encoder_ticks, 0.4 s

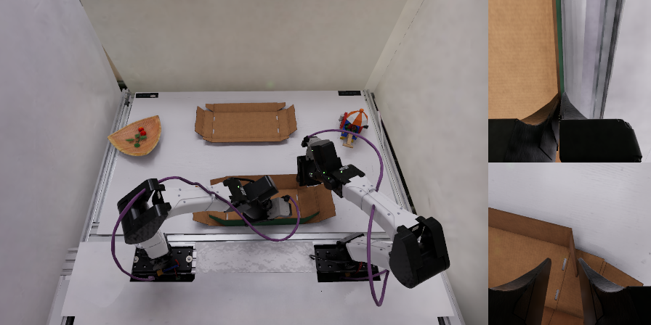R joints 23 67 42 -25 -1 13, 265 -177 82, 58 27 -77, 25 -96 -15, 34. L joints -67 95 60 -33 11 20, 120 -13 32, -1 -42 -91, -100 -3 3, 2. Camera -181 18 937, 51 1 -86, 0 -100 -1
2311,2812,2528,1763,2033,2193,34,1290,3126,2734,1674,2170,2274,2

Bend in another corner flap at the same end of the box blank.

2245,2668,2525,1588,2012,2170,21,1289,3130,2739,1684,2154,2279,0
